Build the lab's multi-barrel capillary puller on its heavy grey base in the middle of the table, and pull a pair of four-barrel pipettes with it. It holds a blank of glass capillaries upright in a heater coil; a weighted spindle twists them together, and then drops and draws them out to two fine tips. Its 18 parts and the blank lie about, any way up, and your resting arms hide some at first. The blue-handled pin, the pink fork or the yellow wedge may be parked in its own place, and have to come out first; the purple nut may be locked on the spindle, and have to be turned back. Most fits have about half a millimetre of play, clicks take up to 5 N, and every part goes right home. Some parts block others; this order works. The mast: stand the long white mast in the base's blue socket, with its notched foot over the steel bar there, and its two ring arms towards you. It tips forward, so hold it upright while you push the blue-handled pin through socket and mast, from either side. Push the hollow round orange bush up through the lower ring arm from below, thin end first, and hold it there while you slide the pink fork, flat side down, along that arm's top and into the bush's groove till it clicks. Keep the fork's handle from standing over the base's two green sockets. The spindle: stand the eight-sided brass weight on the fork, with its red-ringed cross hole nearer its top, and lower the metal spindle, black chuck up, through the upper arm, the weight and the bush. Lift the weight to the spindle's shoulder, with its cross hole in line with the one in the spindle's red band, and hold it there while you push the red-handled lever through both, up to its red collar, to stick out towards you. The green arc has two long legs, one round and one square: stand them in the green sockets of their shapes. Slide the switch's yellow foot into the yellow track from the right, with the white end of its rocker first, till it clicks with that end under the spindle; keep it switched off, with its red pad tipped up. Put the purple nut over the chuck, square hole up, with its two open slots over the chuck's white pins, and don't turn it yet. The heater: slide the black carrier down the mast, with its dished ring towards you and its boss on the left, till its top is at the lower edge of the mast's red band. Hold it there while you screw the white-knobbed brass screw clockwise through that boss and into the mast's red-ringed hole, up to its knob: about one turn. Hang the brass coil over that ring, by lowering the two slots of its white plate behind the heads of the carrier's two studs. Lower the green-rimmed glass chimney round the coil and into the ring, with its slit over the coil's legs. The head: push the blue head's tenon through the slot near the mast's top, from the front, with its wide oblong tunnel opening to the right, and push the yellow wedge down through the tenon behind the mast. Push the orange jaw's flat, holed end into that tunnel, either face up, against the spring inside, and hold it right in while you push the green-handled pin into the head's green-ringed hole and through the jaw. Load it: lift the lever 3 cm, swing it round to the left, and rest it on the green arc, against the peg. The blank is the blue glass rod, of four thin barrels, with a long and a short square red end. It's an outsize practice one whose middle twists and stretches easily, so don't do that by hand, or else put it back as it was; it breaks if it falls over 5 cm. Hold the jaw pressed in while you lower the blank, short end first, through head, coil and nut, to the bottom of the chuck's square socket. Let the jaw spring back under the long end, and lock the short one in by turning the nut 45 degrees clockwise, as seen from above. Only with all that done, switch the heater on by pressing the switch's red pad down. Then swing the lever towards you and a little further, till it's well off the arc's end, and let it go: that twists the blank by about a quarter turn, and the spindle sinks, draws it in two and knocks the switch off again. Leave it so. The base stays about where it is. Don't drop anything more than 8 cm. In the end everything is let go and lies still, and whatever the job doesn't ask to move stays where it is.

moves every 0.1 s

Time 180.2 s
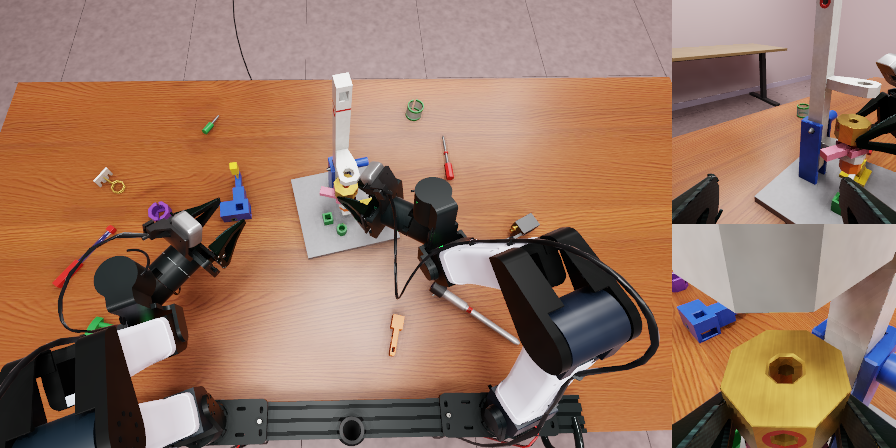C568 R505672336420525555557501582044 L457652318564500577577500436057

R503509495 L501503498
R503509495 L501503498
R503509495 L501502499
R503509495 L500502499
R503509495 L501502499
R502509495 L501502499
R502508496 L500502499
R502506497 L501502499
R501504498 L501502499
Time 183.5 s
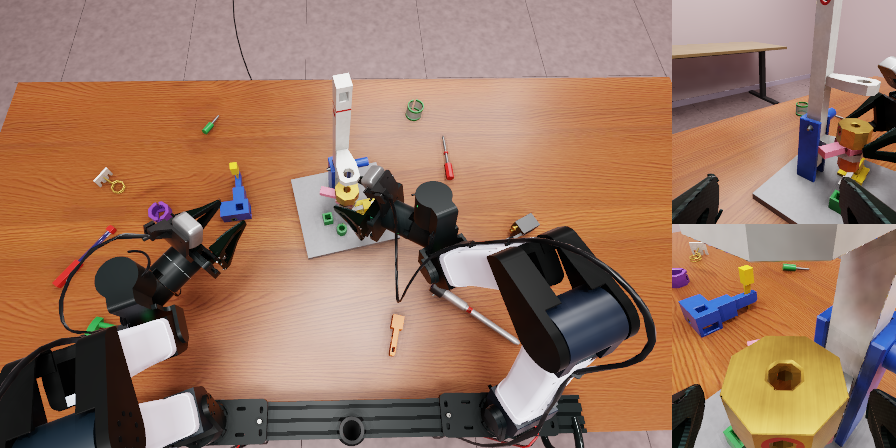C568 R505674335420526554557501582075 L457653317564500577577499436057

R521506482495500498500
R523502480495499498500
R521494486497499498500
R512496492496498497486
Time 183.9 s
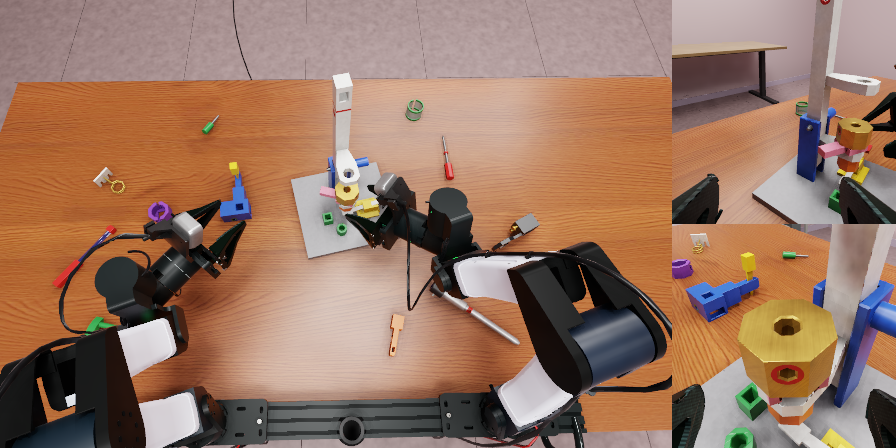C568 R511674331421530554558504582072 L457653317564500577577499436057

R506499495494498495486
R503500497493498494493
R501493502496499495500
R500487505498499496500
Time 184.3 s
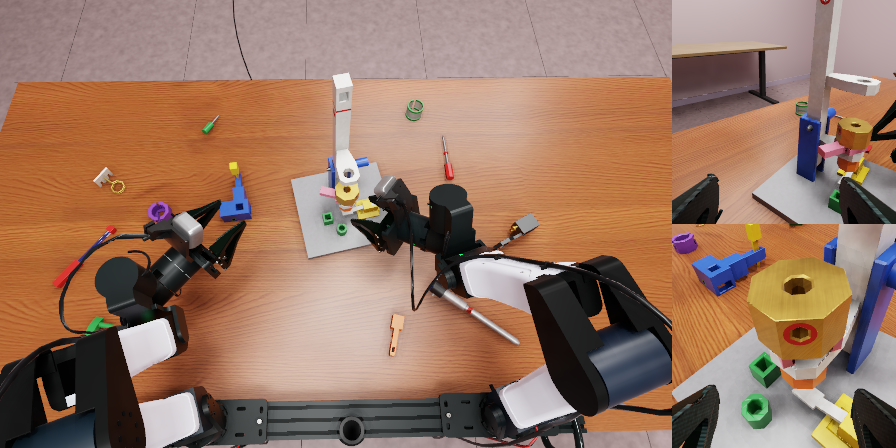C568 R513677328423541549557510581062 L457653317564500577577499436057

R501488504497499495500
R502491502496499494500
R503490501497500494500
R503489501498500494500
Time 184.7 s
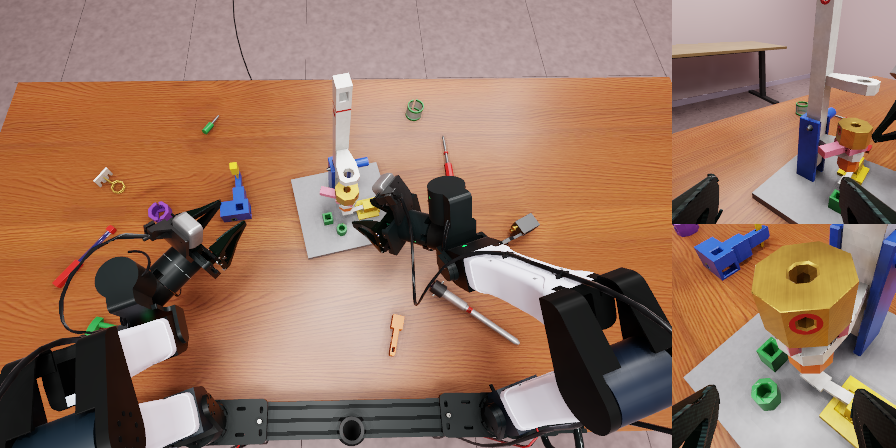C568 R514677326425550544557515581062 L457653317564500577577499436057

R504489500497500494500
R504488499497499494500
R504487497497499494500
R505486496497499494500
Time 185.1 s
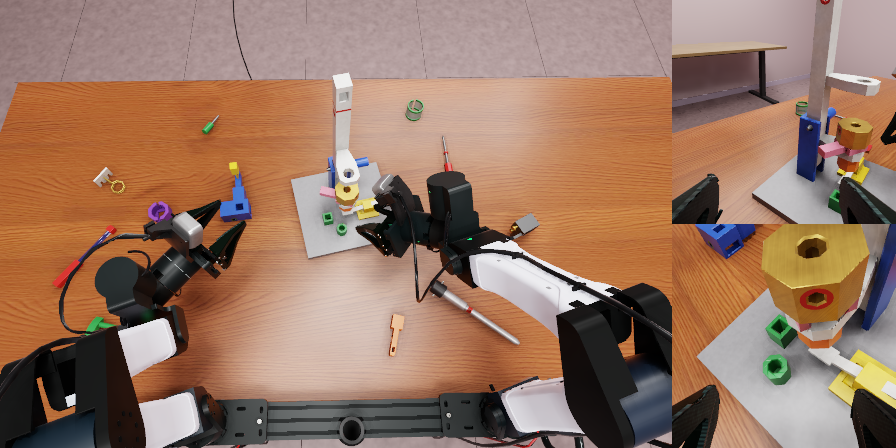C568 R515677322429559539558519579062 L457653317564500577577499436057

R505486494496499494500
R506485492495499493500
R507484490495498493500
R508486490495498492500
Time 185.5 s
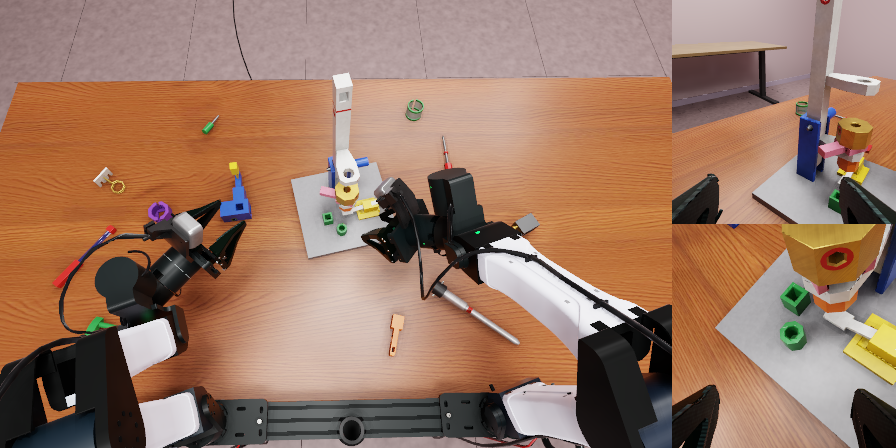C568 R518675317433568531559523577062 L457653317564500577577499436057

R509489490494498490500
R510499493493499487500
R511506497493500484500
R512512498492499483500
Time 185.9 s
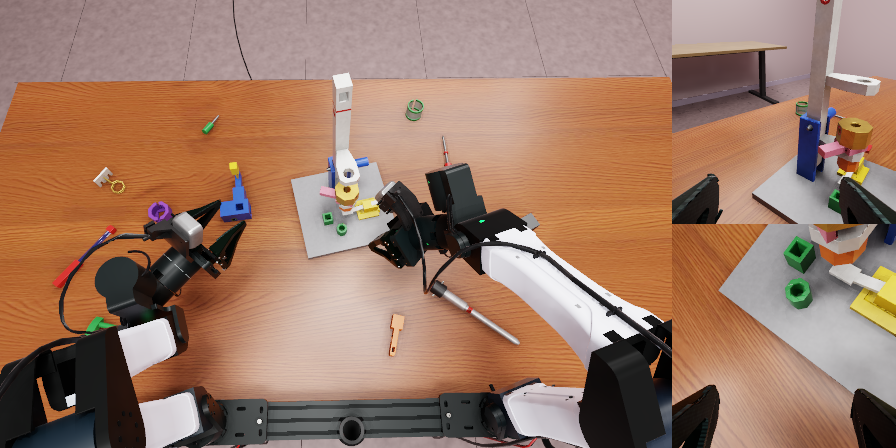C568 R522676313443579522563524574062 L457653317564500577577499436057

R513517498491499482500
R515519496490499481500
R515516495491498480500
R518515494490497479500
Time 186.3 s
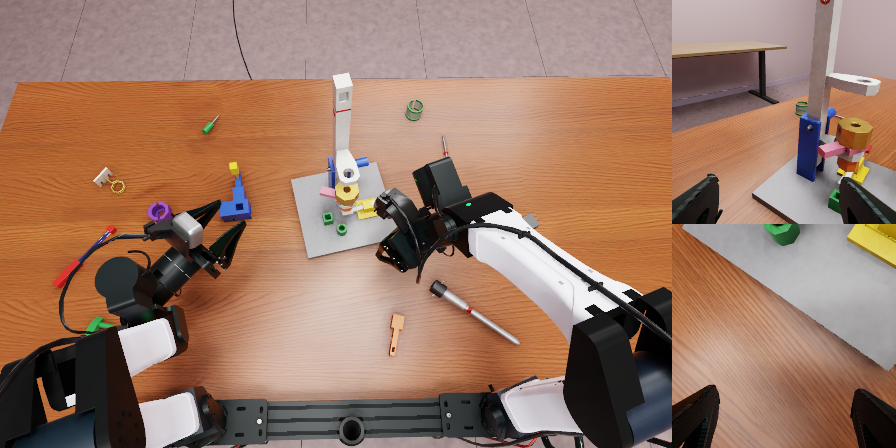C568 R527683309460591509567522571062 L457653317564500577577499436057

R520514492489496477500
R523512490488494476500
R525510489488493475500
R527506488488491474500
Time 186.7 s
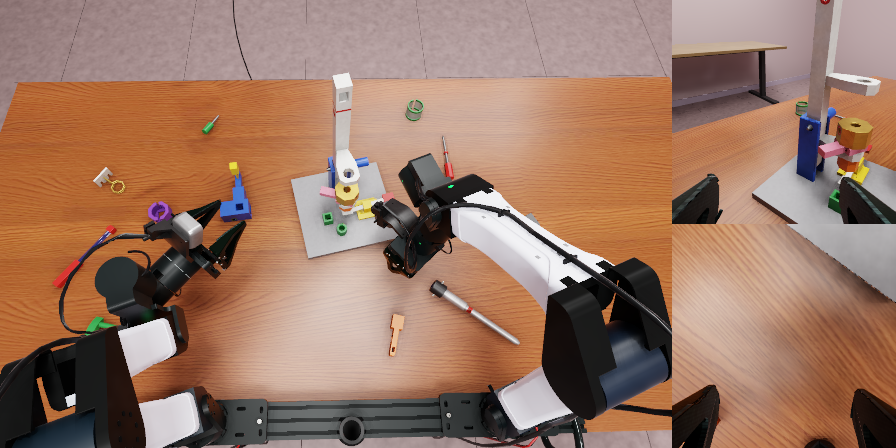C568 R534686304483598492569517570062 L457653317564500577577499436057

R529503488487490473500
R528500489487489475500
R527497492488488476500
R524494493490488479500
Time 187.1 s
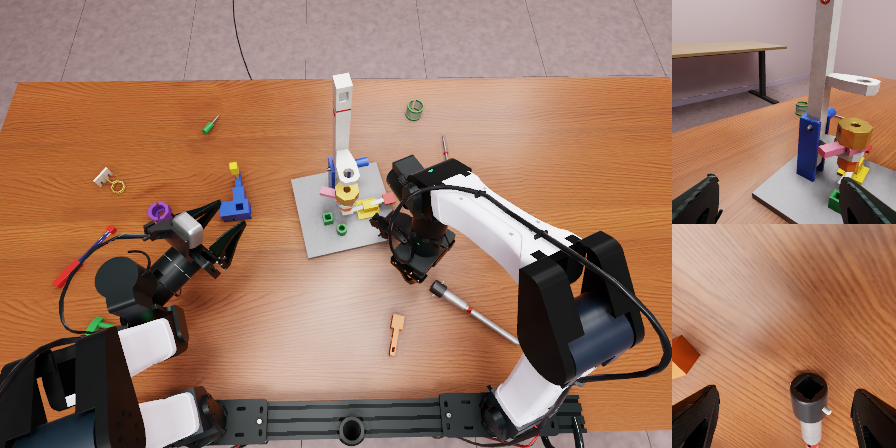C568 R542686299509597476566513574062 L457653317564500577577499436057

R522493495491488481500
R520493495491489484500
R519495496491490485500
R515504496493492489500
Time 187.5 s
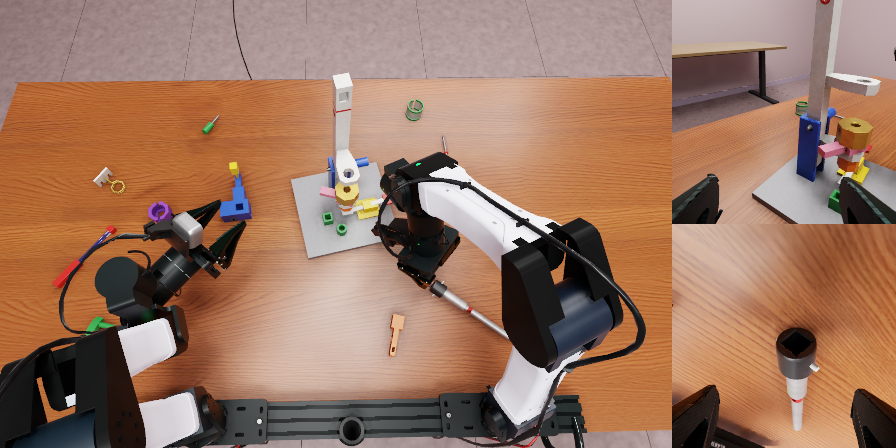C568 R548685297525591468562510578062 L457653317564500577577499436057

R512512496495493492500
R509509496497495495500
R507506493496496496500
R507503492495497496500
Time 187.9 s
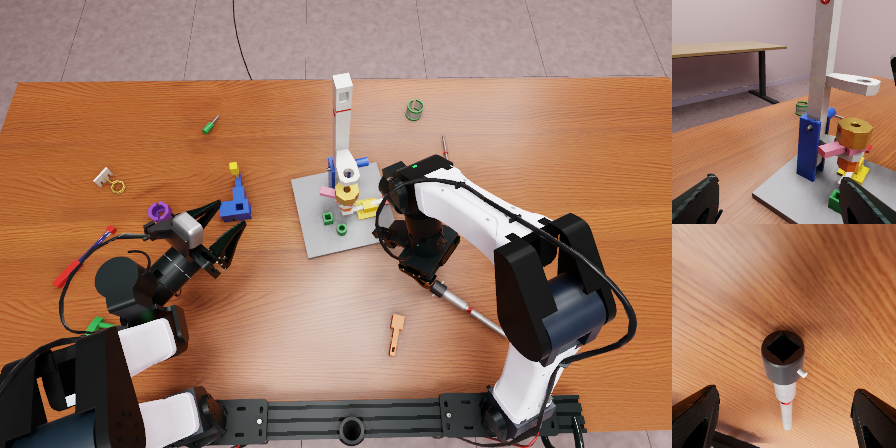C568 R549687297529591469561508579062 L457653317564500577577499436057

R506502492495497496500
R505503492495497497500
R505503492495497497500
R505503492495497497500
R505503492495497497500
R505503492495497497500
R505503492495497497500
R505502493496498497500
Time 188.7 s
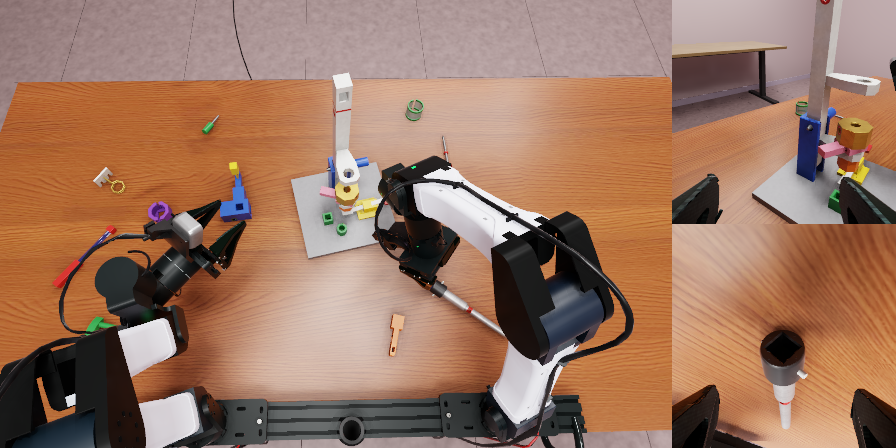C568 R550688297530590468559508580062 L457653317564500577577499436057

R504500494497498498500
R502499496
R502499497
R501499497
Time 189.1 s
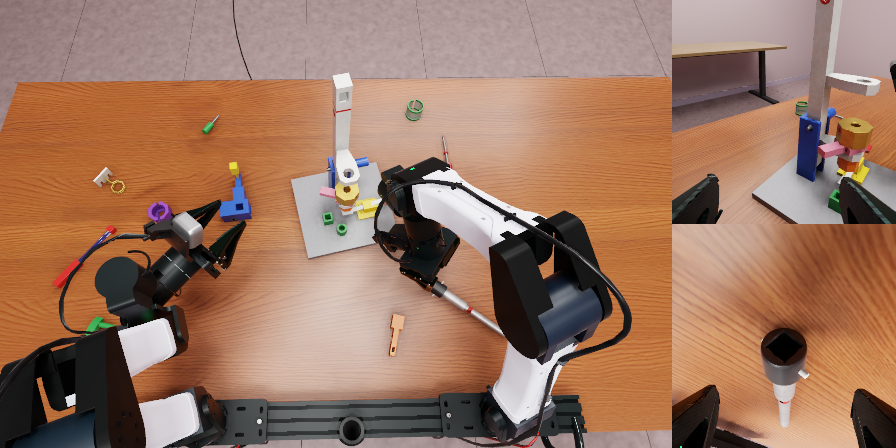C568 R550688296531589468558508581062 L457653317564500577577499436057

R502499497
R502499497
R502499497
R501498497
R501498497
R501499498
R501499498
R501499498
R501499498
R501499498
R505497496500501503491
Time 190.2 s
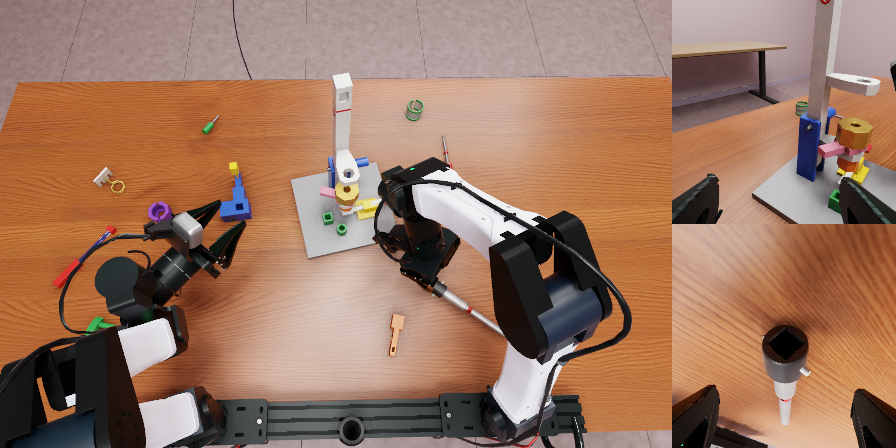C568 R551688296532589467558509581060 L457653317564500577577499436057

R510494494502502508491
R515490492506504515495
R517484495511506522500
R517483491515505526500
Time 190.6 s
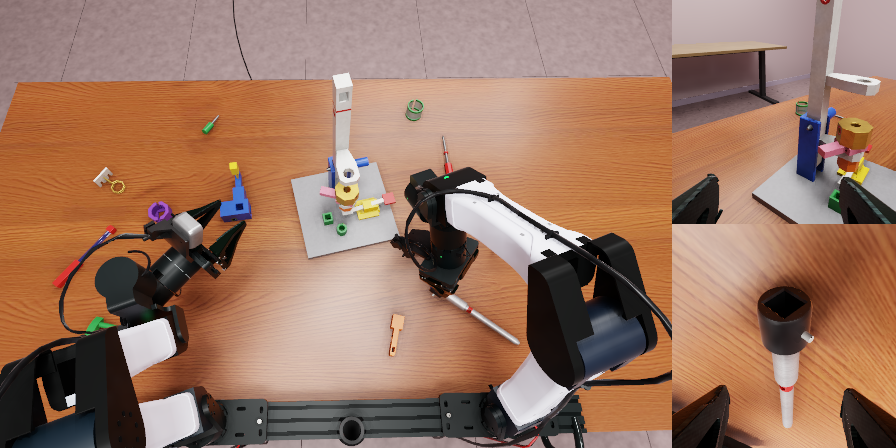C568 R557687292521594471560511579053 L457653317564500577577499436057

R516485487517503529500
R511492486516500526500
R506497489516498523500
R499507494511497517500
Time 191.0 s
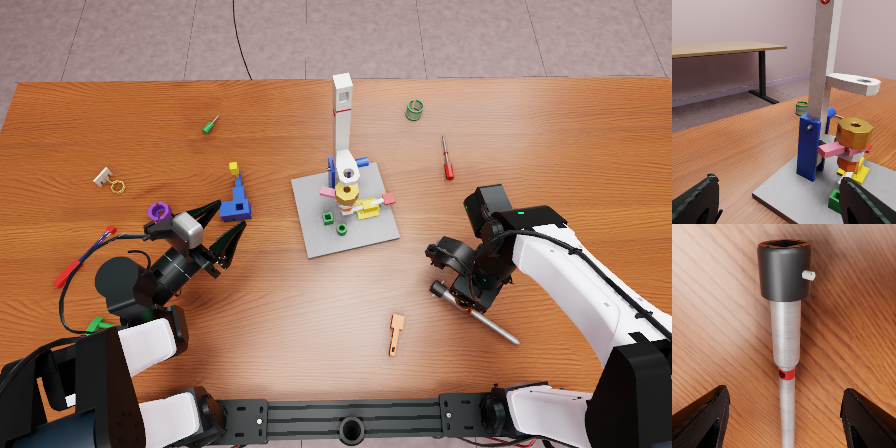C568 R564686287499599488560511579053 L457653317564500577577499436057

R495512497507498512500
R493508501504499508500
R494502501502500506500
R495497505503501506500
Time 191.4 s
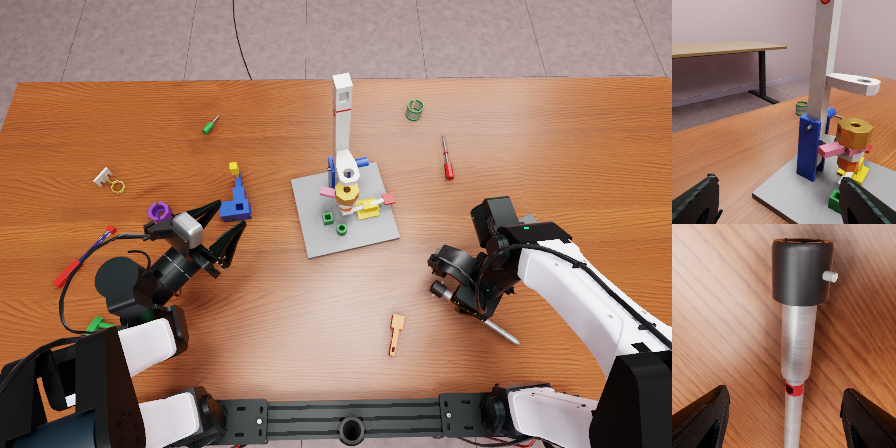C568 R563689285494599489557512581053 L457653317564500577577499436057

R496497505503502505500
R496497505503502505500
R496497505503502504500
R496497505503502504500
R496497506503502504500
R496497506503502504500
R496497506503502504500
R496497506503502504500
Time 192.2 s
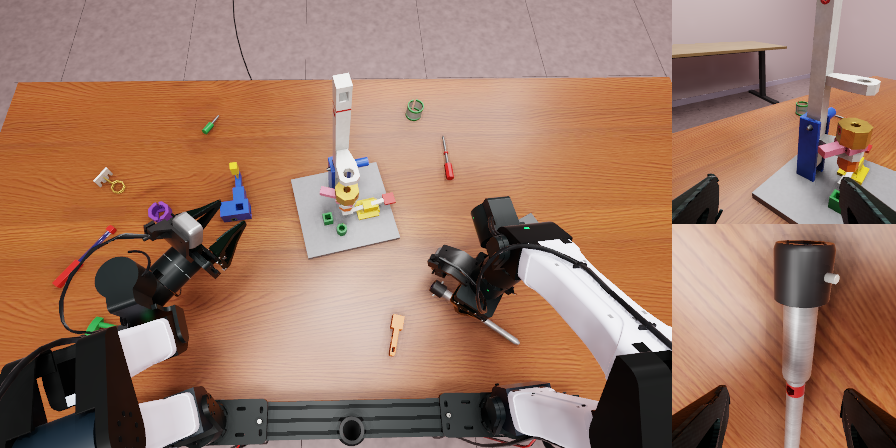C568 R563689285493599490557512581053 L457653317564500577577499436057

R496497506503502504500
R497497504502502504500
R498497503502502503500
R499497502
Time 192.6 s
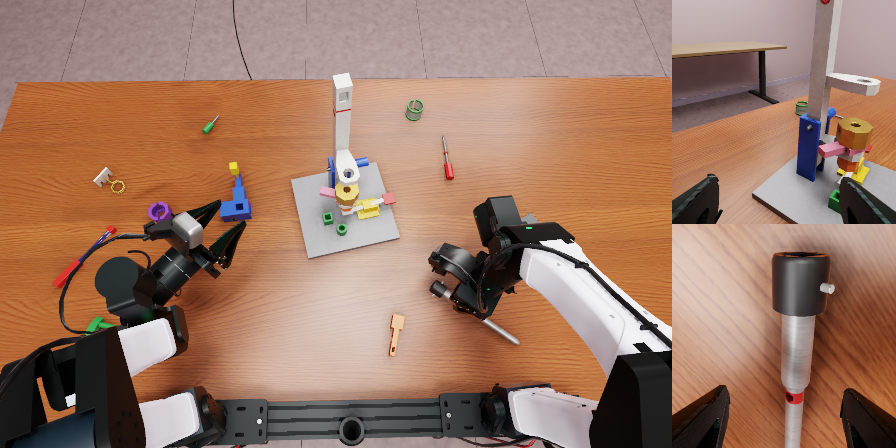C568 R562689286491599491558513581053 L457653317564500577577499436057

R499497502
R500498502
R500499502
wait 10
R499505500501500499500
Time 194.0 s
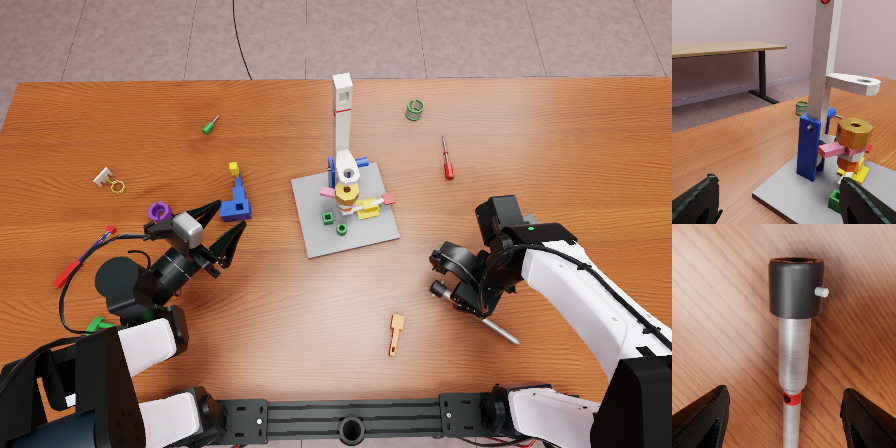C568 R562689287489599493558512581053 L457653317564500577577499436057

R499511501502500498500
R498518499502500497500
R499522497501501496500
R499524495499501495500
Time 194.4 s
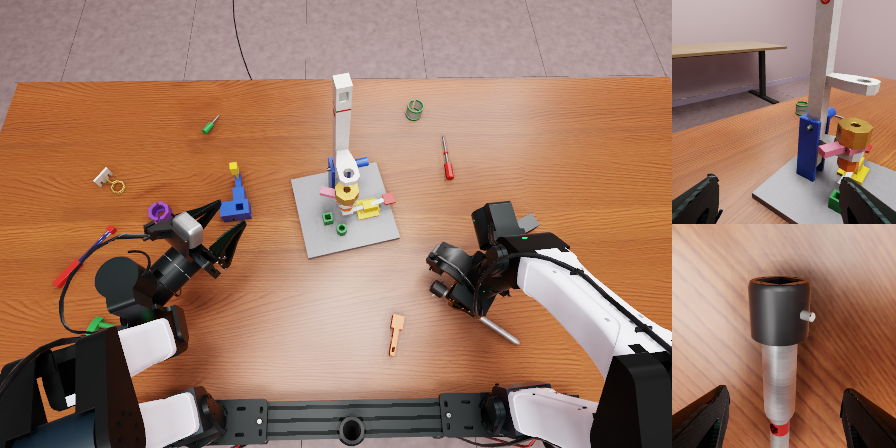C568 R561694289489599499559507581053 L457653317564500577577499436057

R501524494497501495500
R502517494496500496500
R502510494497500496500
R502506496498499496500
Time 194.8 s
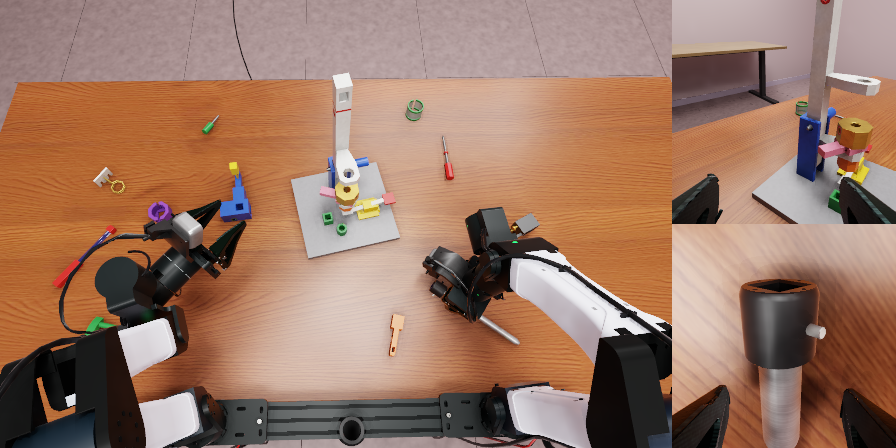C568 R561698288490599498560508580053 L457653317564500577577499436057

R502505496498499496500
R502504497498499497500
R502504497498499497500
R502504497498499497500
R502504497498499497500
R502504497498499497500
R502503497499499497500
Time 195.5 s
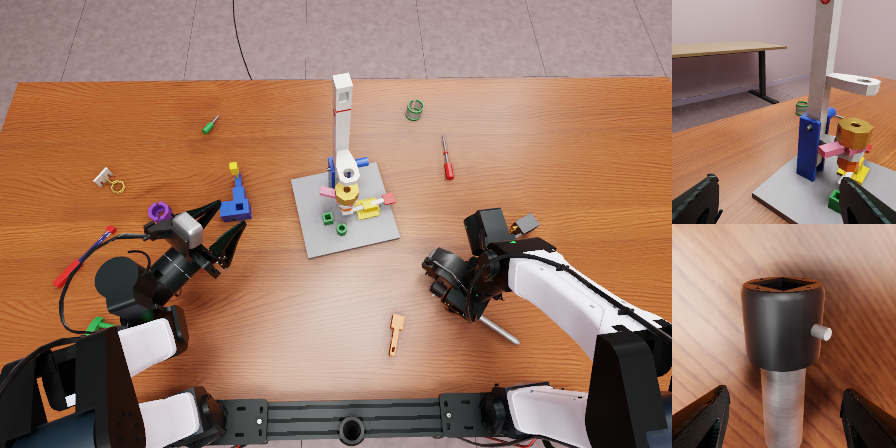C568 R561698287491600497559508580053 L457653317564500577577499436057

R501502498
R501502499
hold
hold
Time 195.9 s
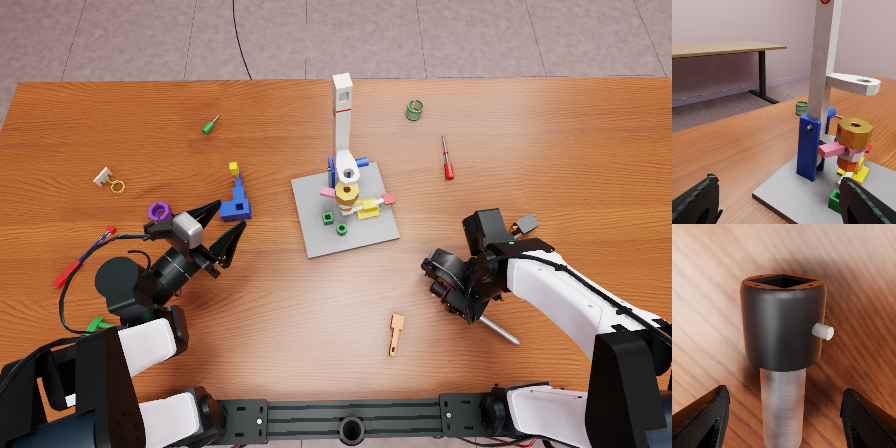C568 R561699287492600497559507581053 L457653317564500577577499436057

hold
hold
R500501499499500499460
R500500499499500500460
R500500500500501500470
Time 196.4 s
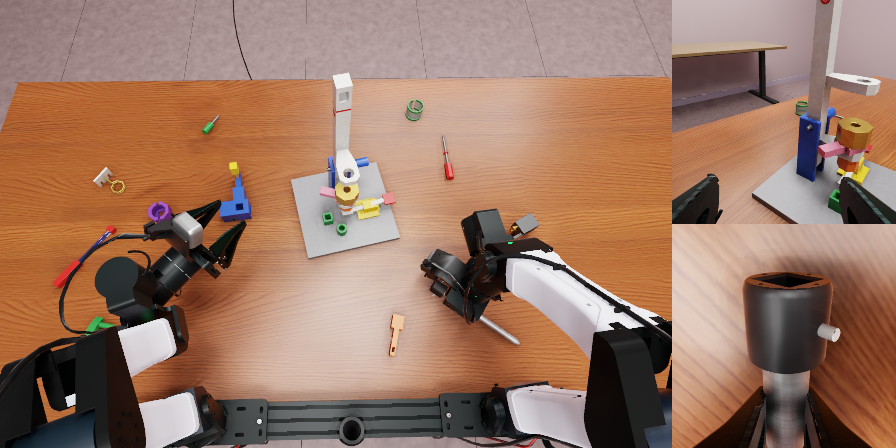C568 R561699287493600496559507581018 L457653317564500577577499436057

R500499500500501500483
R500499500500501500484
R500499500500500500484
hold
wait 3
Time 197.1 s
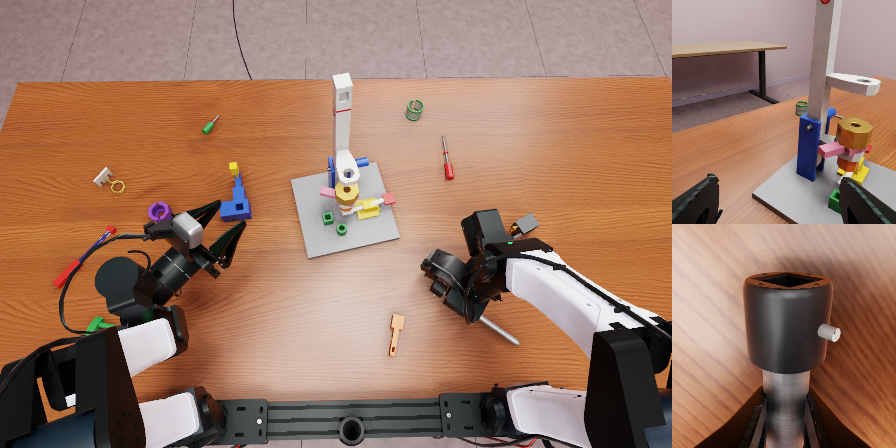C568 R561699287493600496559507580017 L457653317564500577577499436057

R500489500 L504500501498503500490
R500479500 L509501502497506501490
R497466508504500501490 L518496503497510502495
R493456523510500502490 L526488503499514503500
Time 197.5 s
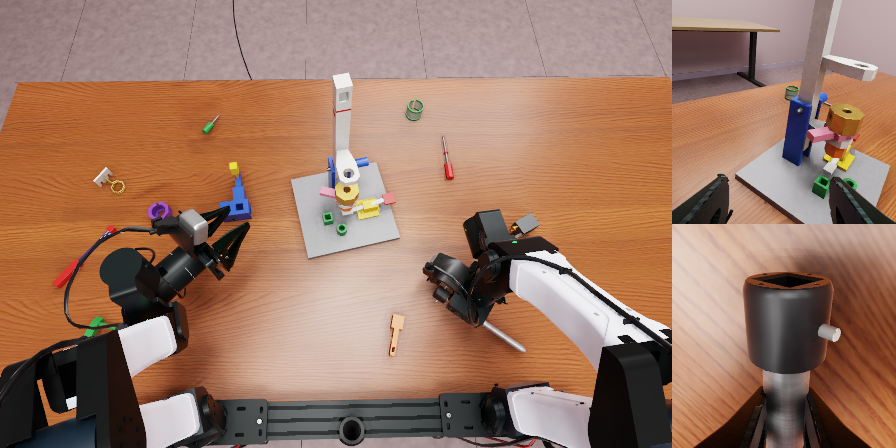C568 R562694284493599493559510580017 L460657317568508573574488433048

R481456542519499504490 L535483500499519504500
R472460552524498506490 L540480496499522503500
R461458557528498510490 L544474490500524503500
R453452561531498513490 L545471484500525502500
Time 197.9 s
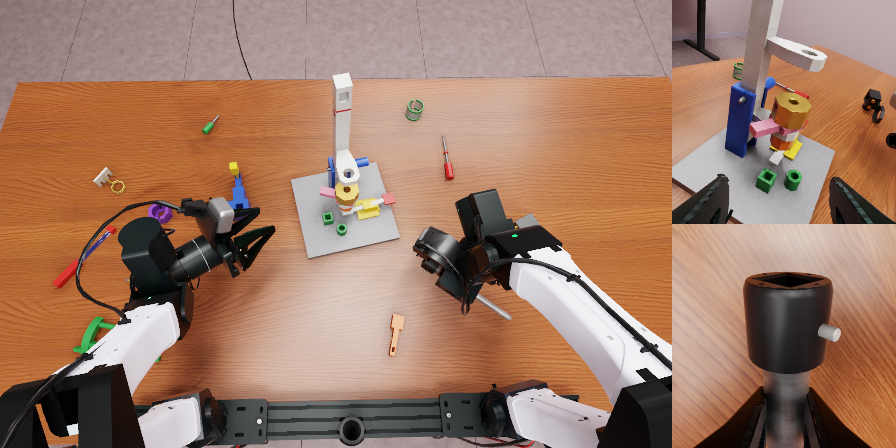C568 R553685299488598516555493583017 L473657315581517555558476422048

R446442557531498517490 L544466477501526502500
R442436550530497519490 L543463473502526501500
R439440533525497524490 L537461472504524500500
R438446518522497528490 L532461472505521498500
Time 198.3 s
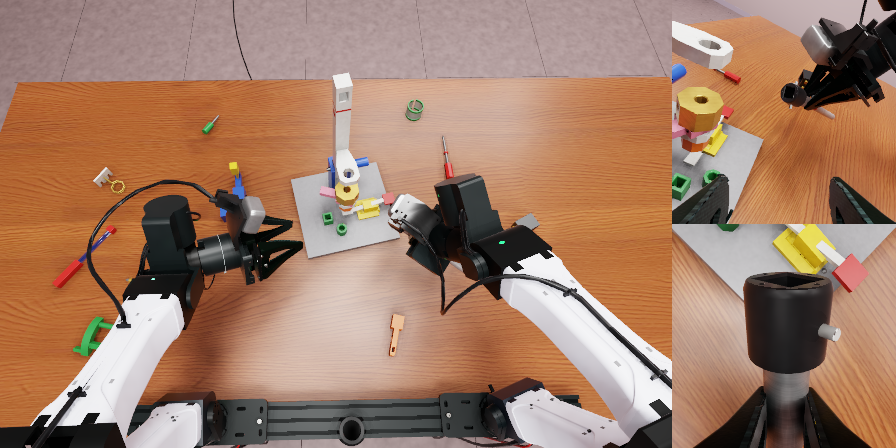C568 R535670314470584545554476580017 L486651306592523532538466414048

R436456496515496534490 L524465476506517498500
R437469475509494537490 L519469479506514497500
R444480459501491536490 L511475488507510498500
R449481454498489535490 L507480494507507498500
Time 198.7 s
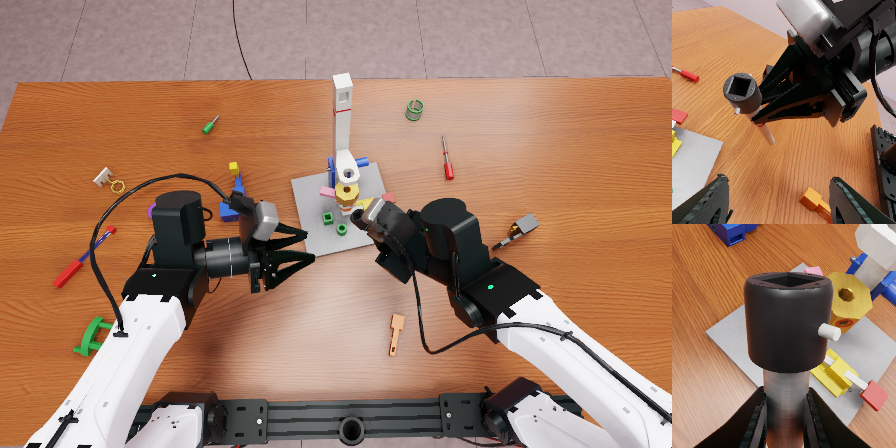C568 R515661309440559554556482581017 L491646300595523521528464411048

R461481459496489530490 L504483498508505498500
R471482463495490525490 L504484499507504498500
R484487476495493516490 L504485499506504498500
R491490486497496509490 L504485499506503498500
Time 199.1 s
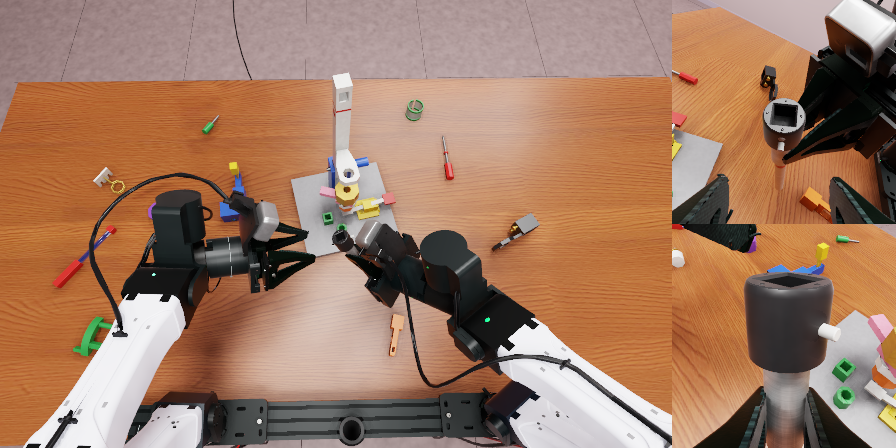C568 R506658300425546548552496585018 L491646300595522520527465410048

R495491494499497506490 L504485499506503498500
R496491496500497504490 L503485499506503498500
R496491497501498504490 L503486499505503498500
R497491497501498503490 L503486499505503498500
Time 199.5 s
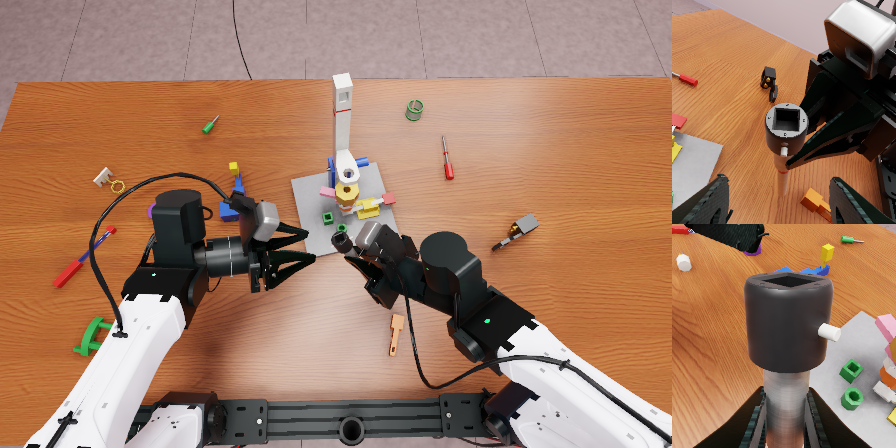C568 R506658299424545547552498586018 L491646300595522520527466410048

R497491497501498503490 L503486499505503498500
R497491497501498503490 L503486499505503498500
R497491497501498503490 L503486499505503498500
R497491497501498503490 L503487499505503498500
R497491497501498503490 L502491499503502498500
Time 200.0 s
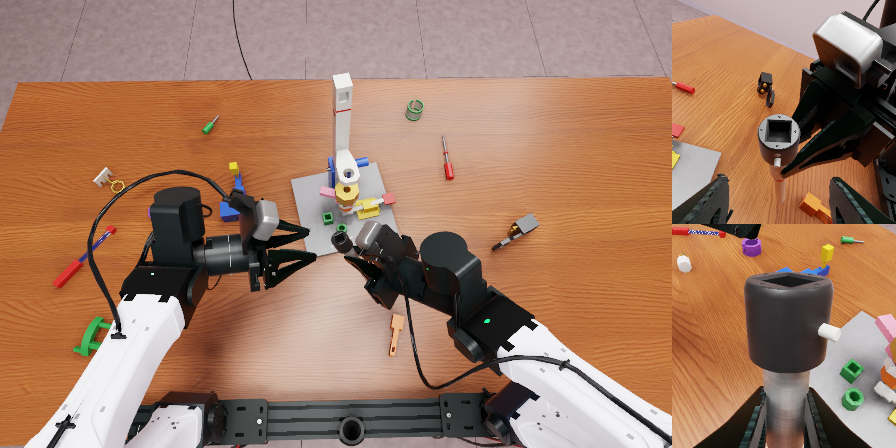C568 R506658299424545547552499586018 L492643300596520519525468409048

R497491497501498503490 L501495499
R498492498501498502490 L501497500
R498494499 L501498500
R498496500
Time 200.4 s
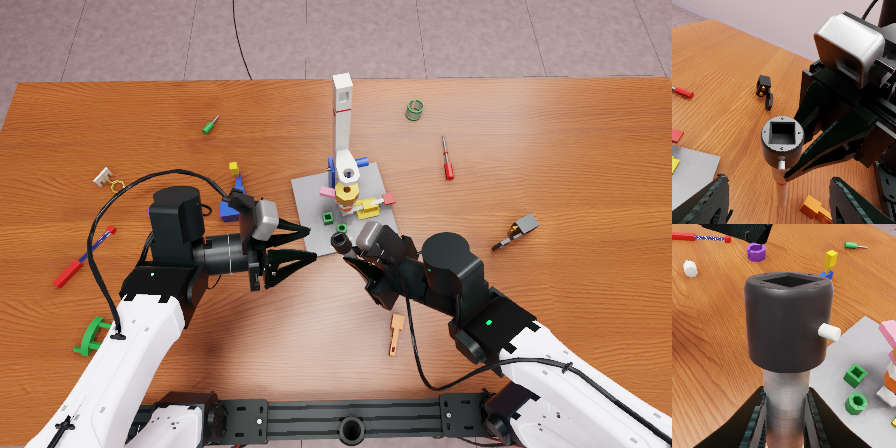C568 R505656298423544546551499586018 L492643300596520519524469408048

R499496500
R499496501
R499496501
R499496501
R499497501
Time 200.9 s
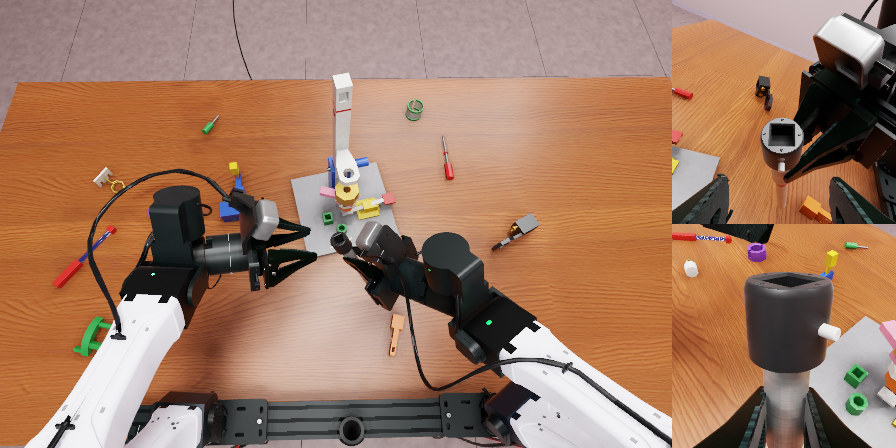C568 R505656298422544546551499586018 L492642300596519519524469408048

R499496501
R499497501
R499497501
R499497501
R499496501
R499496501 L505502501500501501494
R499496501 L511503501500501502494
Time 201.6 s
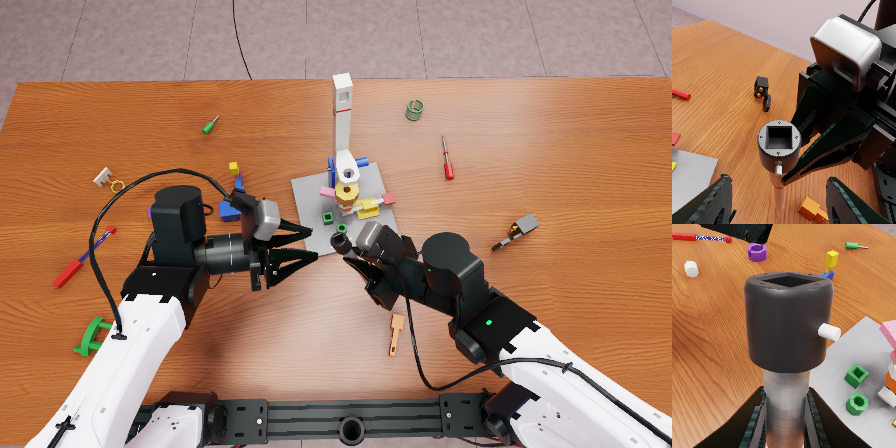C568 R505656298422544546551499586018 L493642300597519517523470407044

R499496501 L517507503
R499497501 L520511506496499503500
R499496501 L519517506492497503500
R499497501 L517521507491496504500
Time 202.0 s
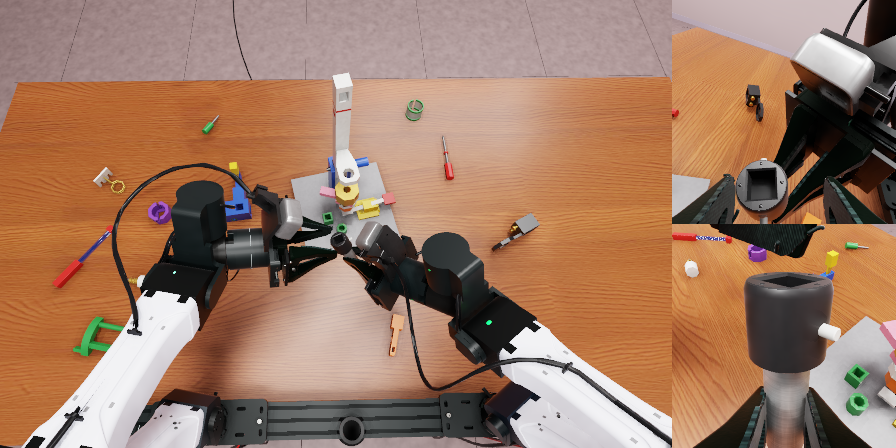C568 R505656298422544546550499586018 L501640300597518514519475405042

R499497501 L515521507492495503500
R499497501 L514522507492495503500
R499497501 L507523505491495503500
R499496501 L501524503490495504500
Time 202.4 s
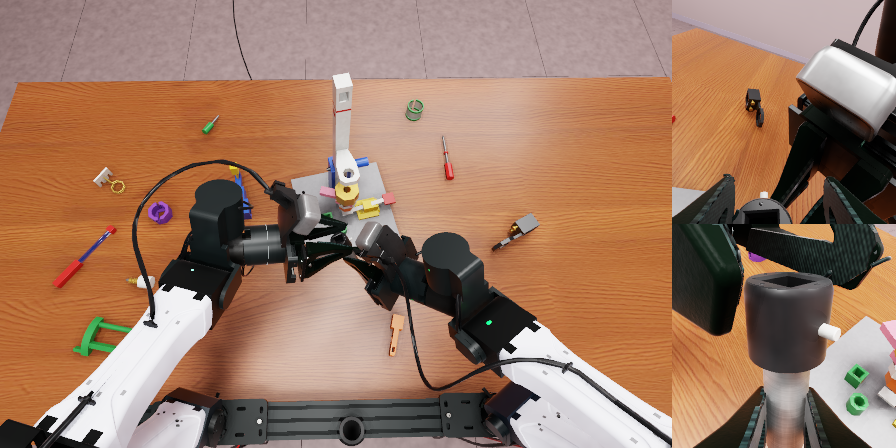C568 R505656298422544546550499586018 L506641302597519515519474405042

R499497501 L498522502492496503500
R499496501 L498520501494496503500
R499497501 L498520500494497503500
R499497501 L498520500494497503500
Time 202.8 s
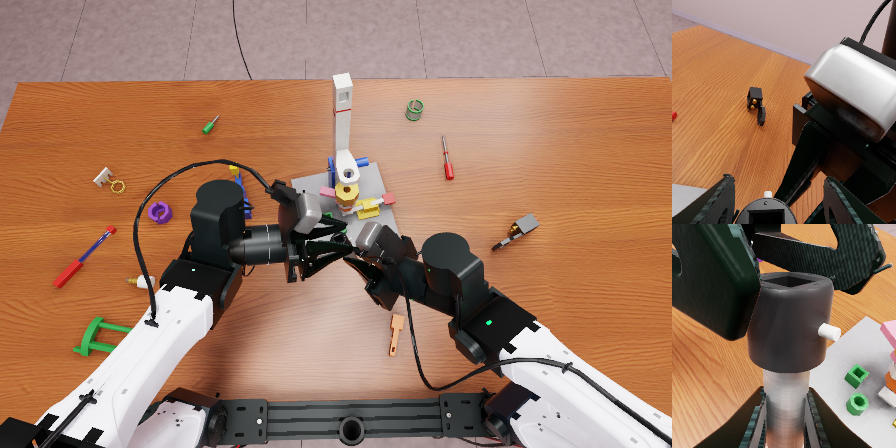C568 R505656298422543546550499586018 L506641302597519516521473406042

R500497501 L498519500494497503500
R500497501 L498519500494497503500
R500497501 L497519500494497503500
R500497501 L497519500495497503500
R500497501 L498519500495497503500
R500497501 L497519500495497503500
R500497502 L497519499495497503500
R500498502 L497519499495498503500
R500498502 L497519499495498503500
R500498502 L497519499495497503500
R500498502 L497519499494497503500
R500498502 L497519499494497503500
R500498502 L497519499495498503500
R500498502 L497519499495498503500
R499498501 L497519499495498503500
L498518499495498503500
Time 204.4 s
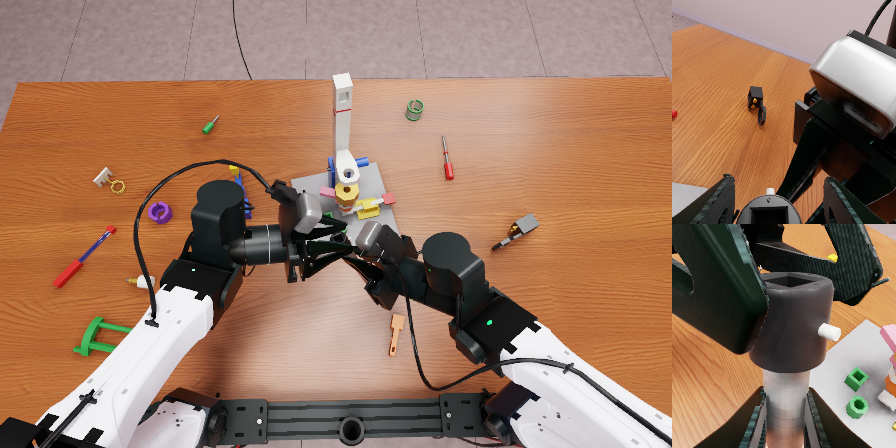C568 R505655298422543546550499587018 L506641302597519516521472406042

L498518500495498503500
L497518500495498503500
L497518500495498503500
L498518500495498502500
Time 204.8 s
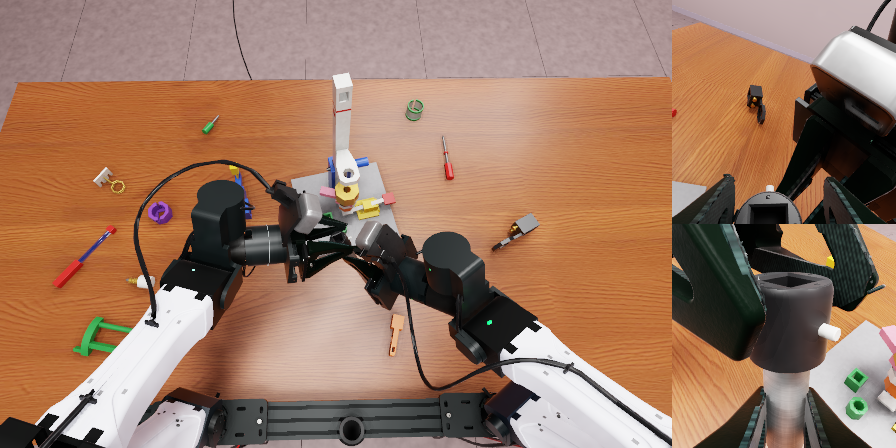C568 R505655298422543546550499587018 L506642302597520516521472406042

L498517500495498502500
L498518500495498502500
L497518499495498503500
L497518499495498503500
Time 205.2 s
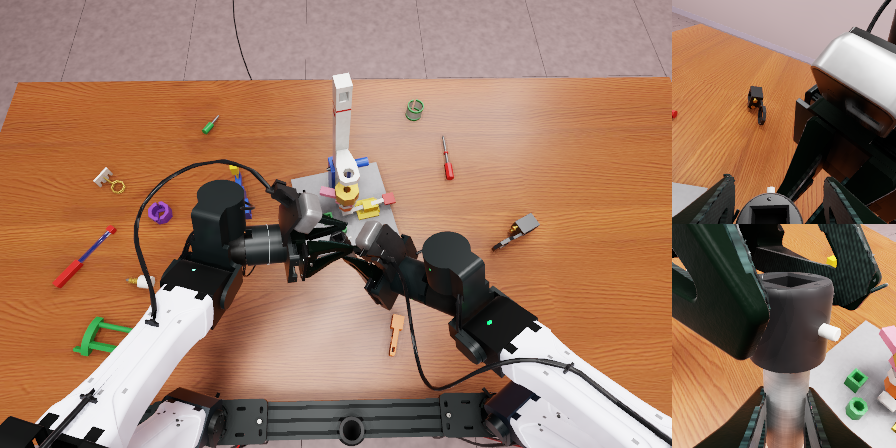C568 R505655298422543546550499587018 L506641302597519516521472406042

L496527498493496504500
L495535498490495505500
L496525499493496504500
L499509501498498502500
